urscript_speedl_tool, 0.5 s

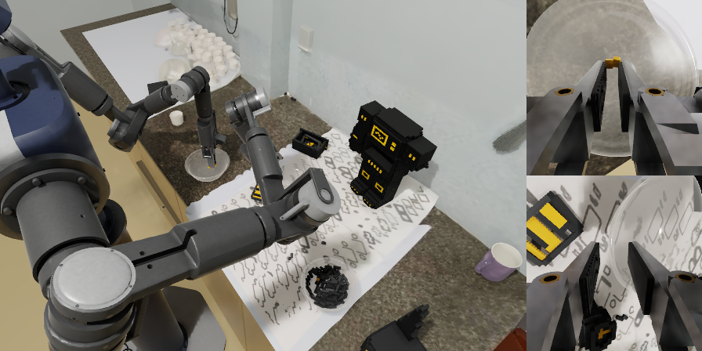R 40 843 773, 34 91 23, 76 -41 51, 25. L -175 873 849, 0 100 0, -15 0 -99, 10. Camera 933, 0 74 67, 100 0 0

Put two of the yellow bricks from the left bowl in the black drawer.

speedl(in_tool([0.000, 0.000, 0.000, 0.00, 0.00, 0.00]), a=5) # right
rq_move(165) # right
speedl(in_tool([0.000, -0.001, -0.044, 0.00, 0.00, 0.00]), a=5) # left
rq_move(233) # left
